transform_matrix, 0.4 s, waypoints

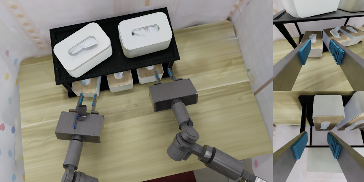R 510 -142 155, 83 -4 -56, 5 100 0, 43. L 491 144 144, 86 -31 -41, -34 -94 0, 41. Camera 210 37 1063, 27 -7 -96, -25 -97 0
right matrix: -0.556 0.047 0.830 0.510 0.030 0.999 -0.036 -0.142 -0.831 0.004 -0.557 0.155; gripper: 0.043
left matrix: 0.389 -0.338 0.857 0.491 -0.139 -0.941 -0.309 0.144 0.911 0.001 -0.413 0.144; gripper: 0.041

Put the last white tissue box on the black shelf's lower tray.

right matrix: -0.559 0.050 0.827 0.507 0.032 0.999 -0.039 -0.142 -0.828 0.005 -0.560 0.156; gripper: 0.041
left matrix: 0.389 -0.339 0.857 0.490 -0.139 -0.941 -0.309 0.144 0.911 0.002 -0.413 0.144
